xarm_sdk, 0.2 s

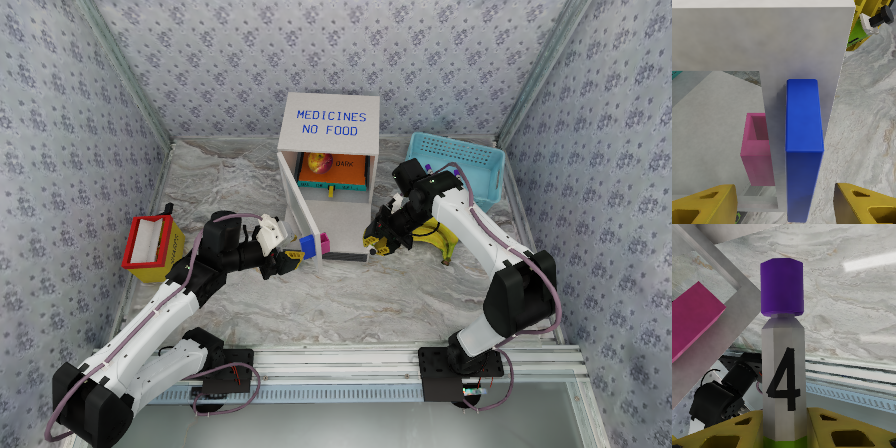R 234 -85 196, -15 62 -77, -43 -74 -52, 16. L 215 89 228, 38 -82 -44, -91 -42 0, 39. Camera -161 -1 978, 50 0 -86, -1 -100 0
right.set_servo_cartesian([234.1, -84.6, 196.3, -146.0, 22.4, -15.7])
right.set_gripper_position(142)
left.set_servo_cartesian([215.3, 89.4, 228.1, -179.7, -64.2, -65.4])
left.set_gripper_position(359)

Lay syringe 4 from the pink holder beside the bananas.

right.set_servo_cartesian([244.5, -126.1, 150.3, -150.4, -1.8, -3.1])
right.set_gripper_position(0)
left.set_servo_cartesian([211.4, 107.5, 267.9, -183.3, -56.1, -53.1])
left.set_gripper_position(285)
